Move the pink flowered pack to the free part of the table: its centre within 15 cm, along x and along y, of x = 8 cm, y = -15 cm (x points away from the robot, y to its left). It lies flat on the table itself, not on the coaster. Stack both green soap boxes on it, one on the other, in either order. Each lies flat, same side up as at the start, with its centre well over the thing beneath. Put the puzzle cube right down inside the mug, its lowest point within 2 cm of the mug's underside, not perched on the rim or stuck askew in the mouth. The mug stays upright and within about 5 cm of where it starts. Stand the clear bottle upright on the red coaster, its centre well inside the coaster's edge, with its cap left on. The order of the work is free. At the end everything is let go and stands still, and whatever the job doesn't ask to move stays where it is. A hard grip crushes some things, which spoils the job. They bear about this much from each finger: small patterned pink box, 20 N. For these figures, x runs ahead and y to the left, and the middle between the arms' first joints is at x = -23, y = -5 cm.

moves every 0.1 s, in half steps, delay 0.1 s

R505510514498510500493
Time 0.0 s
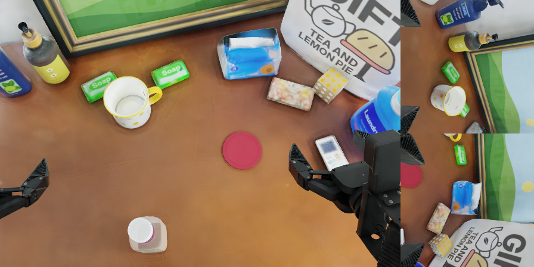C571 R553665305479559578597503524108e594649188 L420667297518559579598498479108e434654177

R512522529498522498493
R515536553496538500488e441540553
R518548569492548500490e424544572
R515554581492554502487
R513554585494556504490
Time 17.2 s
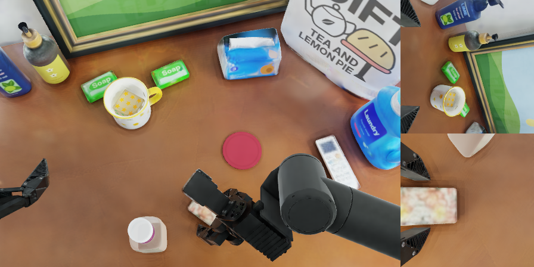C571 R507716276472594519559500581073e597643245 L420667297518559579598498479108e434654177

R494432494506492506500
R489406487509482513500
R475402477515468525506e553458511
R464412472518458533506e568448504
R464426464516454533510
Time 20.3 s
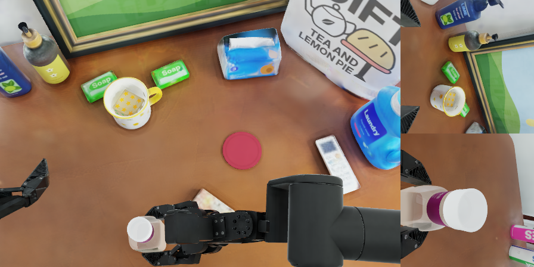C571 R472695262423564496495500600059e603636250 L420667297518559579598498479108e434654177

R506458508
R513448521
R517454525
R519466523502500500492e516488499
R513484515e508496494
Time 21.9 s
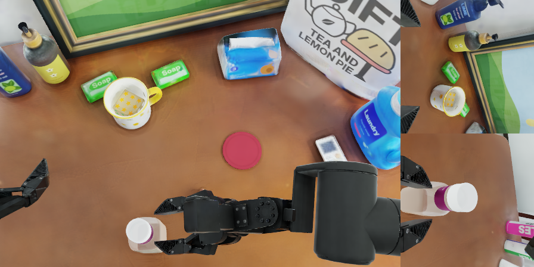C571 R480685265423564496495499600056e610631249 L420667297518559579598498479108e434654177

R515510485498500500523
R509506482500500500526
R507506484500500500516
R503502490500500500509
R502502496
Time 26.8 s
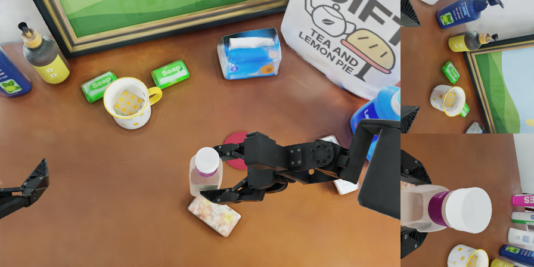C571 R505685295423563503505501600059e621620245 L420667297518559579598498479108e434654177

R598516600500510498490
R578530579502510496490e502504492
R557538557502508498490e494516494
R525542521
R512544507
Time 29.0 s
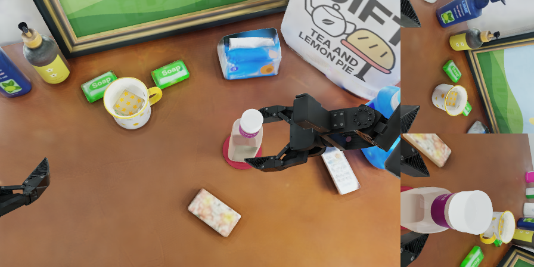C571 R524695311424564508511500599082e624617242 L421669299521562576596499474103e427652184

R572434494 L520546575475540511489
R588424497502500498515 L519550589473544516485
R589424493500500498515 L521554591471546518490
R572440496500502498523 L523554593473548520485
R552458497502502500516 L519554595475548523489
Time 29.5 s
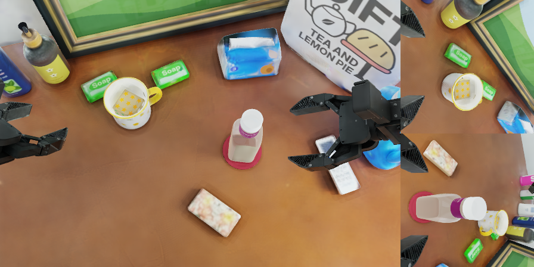C571 R541679309424564508510501599095e632604236 L427681318536579549582499442085e404643209

R522478495502500500511 L519554595477548525485
R508492498 L514552597480548529490
L515548593482544529488
L517546587484542527492
L512534567489532521495
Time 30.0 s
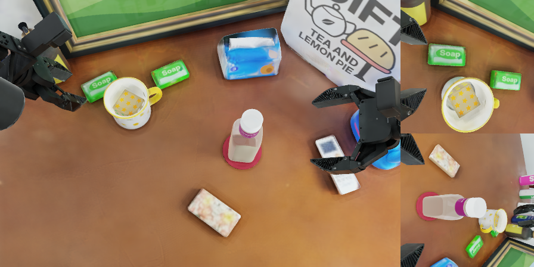C571 R546675308424564508511500599108e634598233 L432696340531593518551500414066e404629245

L507522548493520516500
L499510524498508508500
L500502508
hold
hold
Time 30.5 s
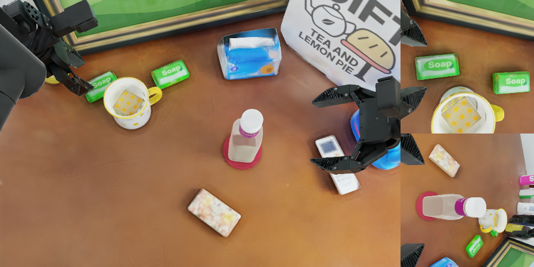C571 R546675308424564508511500599108e634598233 L434700348524596510539500408064e414624258

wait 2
L502520502
L504544502
L512564501
L514572499
L514560499
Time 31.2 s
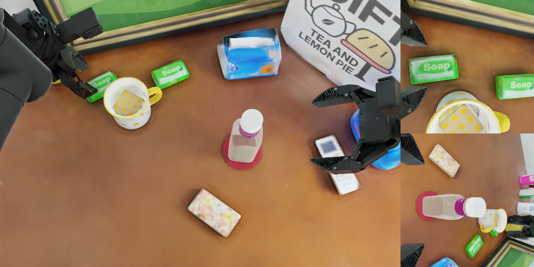C571 R546675308424564508511500599108e634598233 L435709349524596511539501408064e418626259

L510544497
L506528498498498500491
L506520500498500500491
L504510502500500500468
L502504502500500500472
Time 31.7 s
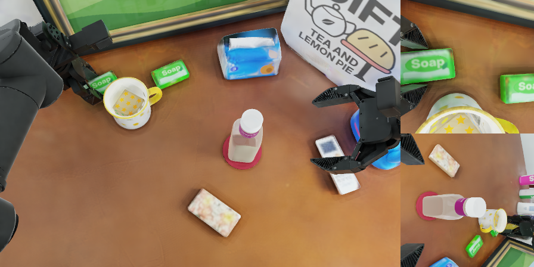C571 R546675308424564508511500599108e634598233 L437717349524597510539499408054e425627262

L500502500500500500480
L500502498500500500483
L502488498500500500483
L500476498500500500483
L500454500
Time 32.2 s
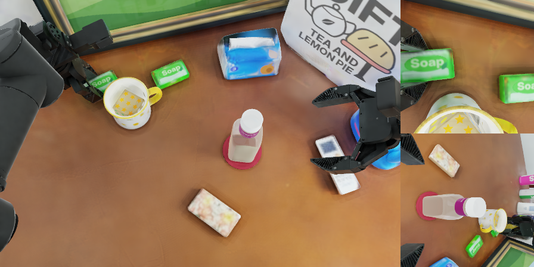C571 R546675308424564508511500599108e634598233 L437716349524597510539500408047e424627261

L500440500
L502444502
L502454504
L502474504
L500488504
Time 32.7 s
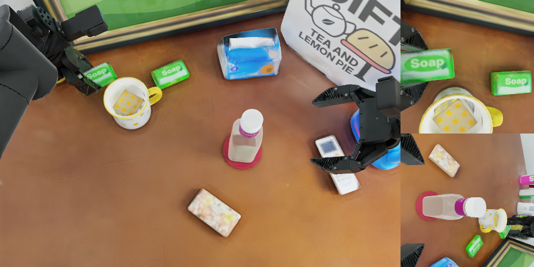C571 R546675309424564508511500599108e634598233 L437704349524597510539500408047e418626259

hold
hold
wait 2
L500476500
L500454500
L510420495502504500490
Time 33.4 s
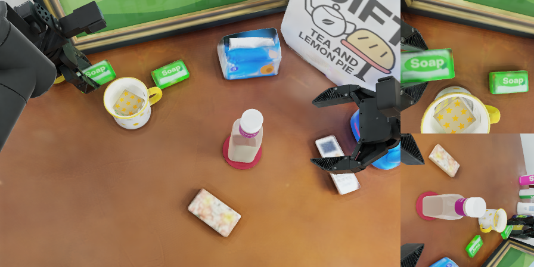C571 R546675309424564508511500599108e634598233 L437702348524597509539499408047e417625259

L521396485502510500490
L551410457504524500490
L572434432504534500490
L587470409500540500490
L588486405500542500490
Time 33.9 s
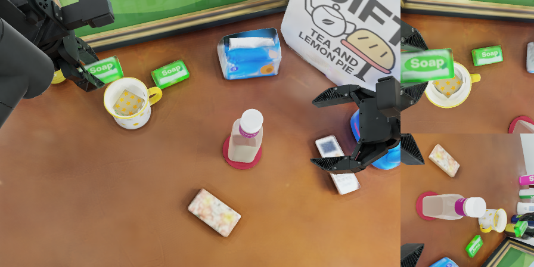C571 R546675309424564509511500599108e634598233 L450681336526596506519501402047e408622254

L590496401498542500490
L590500403498542500490e483496485
L590500403500544500490e486492493
L586496405502544502490
L590500405500542500490
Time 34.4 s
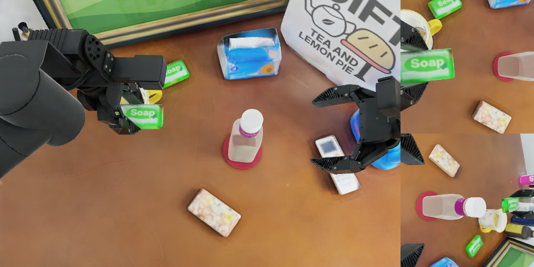C571 R546675309424564509511500599108e634598233 L472680312526597496482500402047e404624250

L592508403500542500490
L592522401500544500490
L590530401498544500490e523506517
L581554409498538500490e527510516
L573568420500536500490
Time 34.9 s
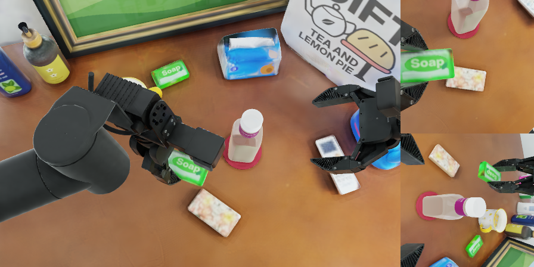C571 R546675309424564509511500599108e634598233 L492685291523597488452500412047e408627251

L560586429498530500490
L552598439498524502490
L530588458498516502490
L518572471496510500490
L505552490
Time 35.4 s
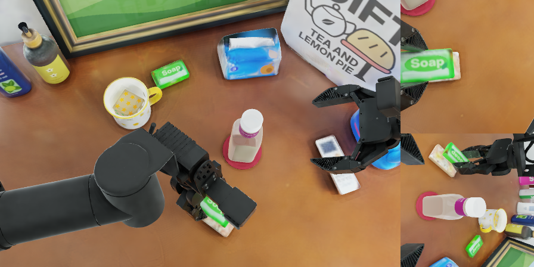C571 R546675309424564509511500599108e634598233 L505706277520597483434500425047e416633251

L502538492
L502526496
L502520496
L502512496500500500519
L502506496500500500519
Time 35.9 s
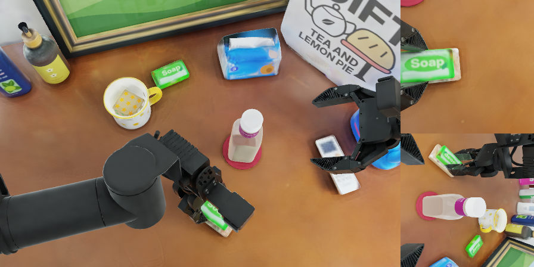C571 R546675309424564509511500599108e634598233 L505712277520596483434500425048e417635250

L502504496500500500516
L502502498500500500506
L502502496
hold
hold
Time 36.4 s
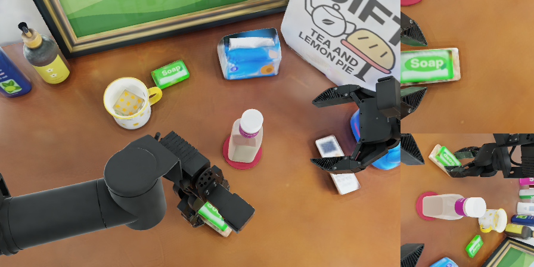C571 R546675309424564509511500599108e634598233 L505712277520597483434500425064e417635250

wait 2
L500482500
L498464502
L491434525500492500500
L481412547500480498500
L475416585500462496500
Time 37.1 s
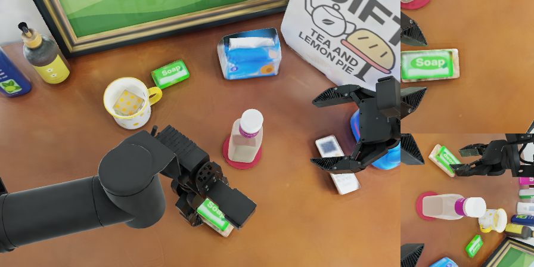C571 R546675309424564509511500599108e634598233 L504704278520596482437499422064e416634251

L468430608500450494500
L461448622500442494505
L459460624498440494505
L461476624498440494506
L463486626500440494500
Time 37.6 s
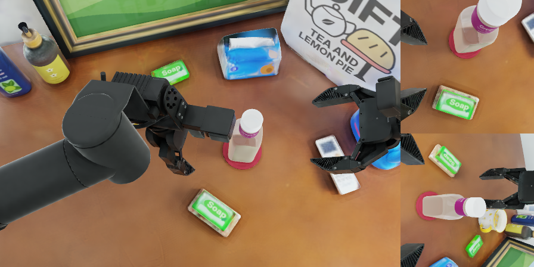C571 R546675309424564509511500599108e634598233 L495690304531595493479499402068e416630254

L461502624500440494505
L461512620500440492500
L461524616500438492505
L461532616500438492500
L466538608500442492500
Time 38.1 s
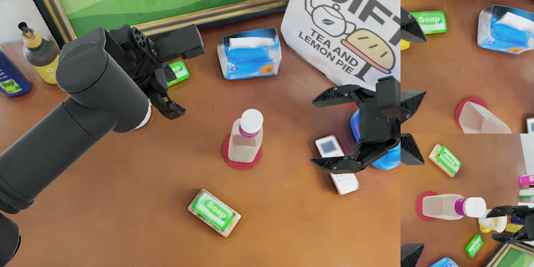C571 R546675309424564509511500599108e634598233 L486693336535593513532501405074e426632258

L464540602500446494500
L474532575500460494500
L483520555500472494500
L492506530500486496500
L497498510
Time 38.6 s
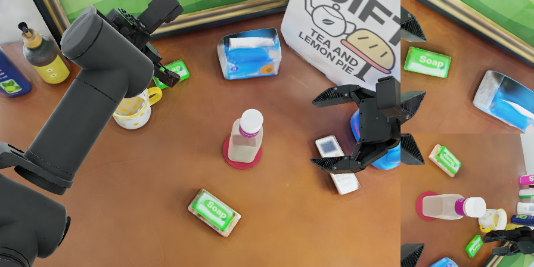C571 R546675309424564509511500599108e634598233 L479701356531591526564500423076e440633262

L500496504
L500496504
L500496504
L500494504
hold
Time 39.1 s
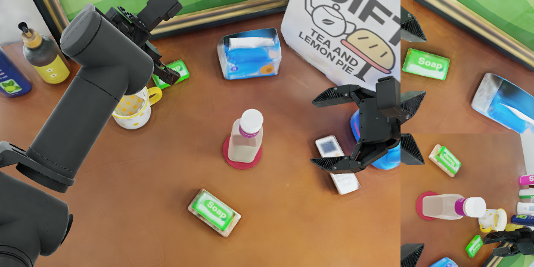C571 R546675309424564509511500599108e634598233 L479701356532591526564500423076e441632263

hold
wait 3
L506522506
L513542511
L521560511
L523564515
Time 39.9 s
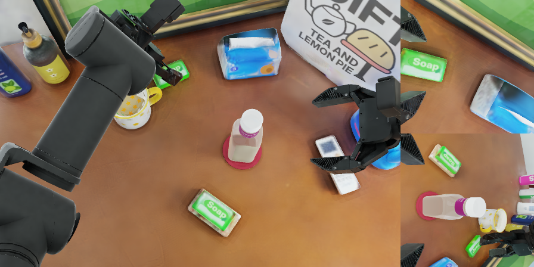C571 R546675309424564509511500599108e634598233 L481706358532591527564500423076e444632264

L517552511
L512538507
L508524506500498502484e517472519
L504518504500500502484
L496508506500502504460
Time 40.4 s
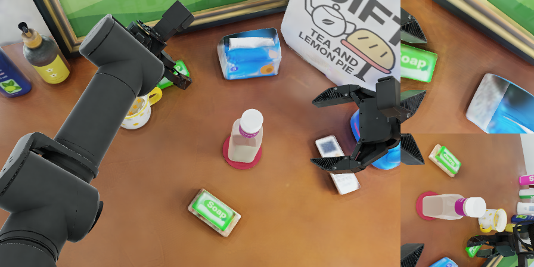C571 R546675309424564509511500599108e634598233 L485717361533591526565499424069e452627268

L494504502500500502465
L496500502502500504475
L496504498500500502484
L500492496498500500484
L500478498500500500484
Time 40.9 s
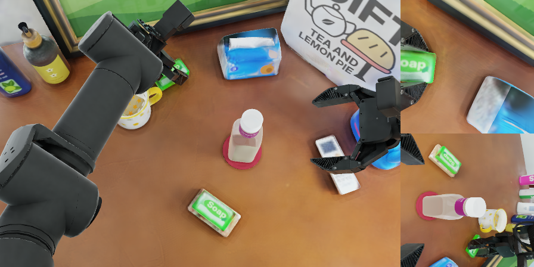C571 R546675309424564509511500599108e634598233 L484717361531591526565500424046e452625269

L502452502
L502442498
L504444500
L502456500
L500476500e484488507
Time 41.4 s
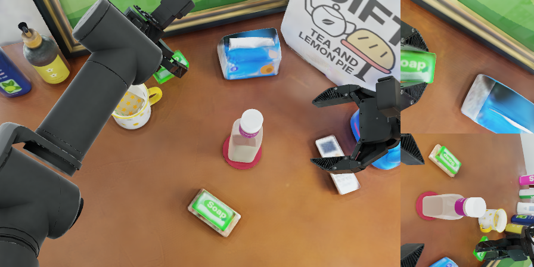C571 R546675309424564509511500599108e634598233 L484706361531591526565500424046e446625268

L500490502e490488505
L494498504
hold
hold
hold
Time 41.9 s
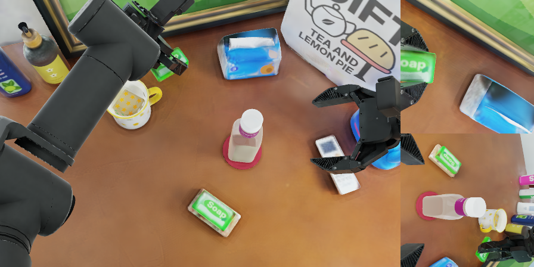C571 R546675309424564509511500599108e634598233 L484704361532591526565500424046e443624269

hold
L502474500
L500450500
L505416484500508500490
L512398463500516500490
L526424423502532500490
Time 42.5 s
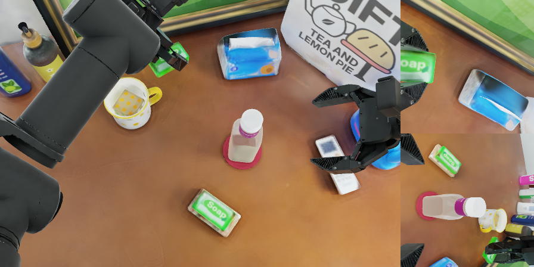C571 R546675309424564509511500599108e634598233 L485692358532591524562499422046e438623269

L534462390502546500490
L536504366500550502490
L536520366500550502490
L538526364498552500490
L536526364498550500490
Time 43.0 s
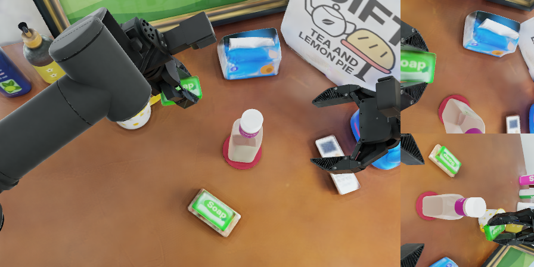C571 R546675309424564509511500599108e634598233 L495685331540591512527501404046e421623262

L536526364498550500490
L538526364498550500490
L534528366500550502490
L534528366500550502490
L534534370498548502490
